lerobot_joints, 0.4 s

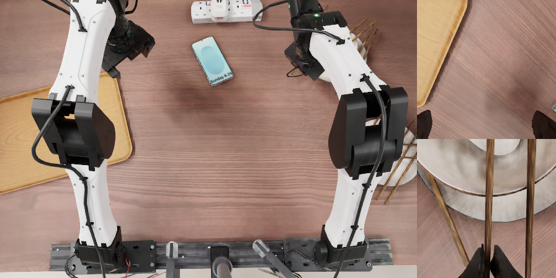R joints 7 125 102 -57 15 55, 467 -235 73, 20 -25 -95, -77 -64 1, 4. L joints -8 131 133 -93 1 -49, 434 205 152, -2 -1 -100, 69 -72 -1, 80. Camera 16 18 889, 30 1 -95, -1 -100 -1
{"right_j1.pos": 7.4, "right_j2.pos": 125.2, "right_j3.pos": 102.3, "right_j4.pos": -56.9, "right_j5.pos": 15.5, "right_j6.pos": 54.9, "right_grip.pos": 4, "left_j1.pos": -7.8, "left_j2.pos": 131.5, "left_j3.pos": 133.1, "left_j4.pos": -92.7, "left_j5.pos": 0.6, "left_j6.pos": -48.9, "left_grip.pos": 83}

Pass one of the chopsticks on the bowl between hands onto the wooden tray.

{"right_j1.pos": 9.3, "right_j2.pos": 121.1, "right_j3.pos": 108.5, "right_j4.pos": -63.5, "right_j5.pos": 15.8, "right_j6.pos": 52.7, "right_grip.pos": 0, "left_j1.pos": -7.8, "left_j2.pos": 131.5, "left_j3.pos": 133.1, "left_j4.pos": -92.7, "left_j5.pos": 0.6, "left_j6.pos": -48.9, "left_grip.pos": 82}
